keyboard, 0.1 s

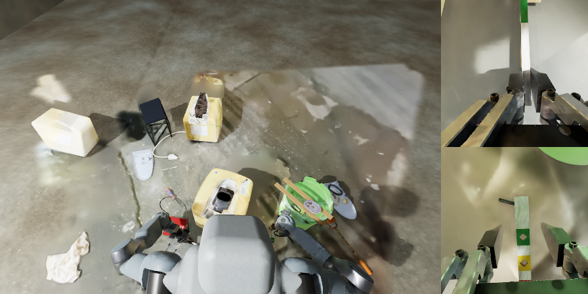R 364 1381 372, 5 99 14, 92 1 -40, 47. L -197 1457 312, 60 76 -27, -41 0 -91, 9. Camera 1475, 0 79 62, 100 1 0

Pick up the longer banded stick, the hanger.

R> a1 L> x9
